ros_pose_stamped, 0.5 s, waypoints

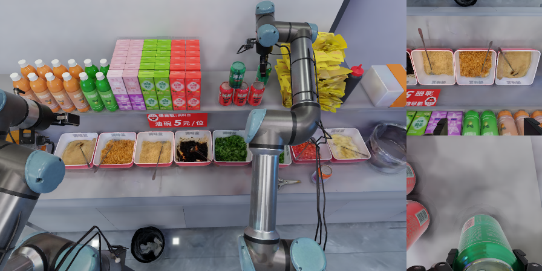R 829 -354 363, -5 -20 -98, 97 -26 0, 66. L 377 410 546, 50 0 -87, -1 100 -1, 88. Camera -115 -7 1170, 57 -3 -82, -3 -100 2
right_pose: {position: {x: 0.8295, y: -0.3539, z: 0.3631}, orientation: {x: 0.789, y: 0.605, z: -0.082, w: 0.064}}
right_gripper: {position: 0.0660}
left_pose: {position: {x: 0.3765, y: 0.4098, z: 0.5462}, orientation: {x: -0.007, y: 0.966, z: -0.003, w: 0.258}}
left_gripper: {position: 0.0876}

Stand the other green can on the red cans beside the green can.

right_pose: {position: {x: 0.7334, y: -0.3672, z: 0.4880}, orientation: {x: 0.871, y: 0.481, z: -0.092, w: 0.049}}
right_gripper: {position: 0.0480}
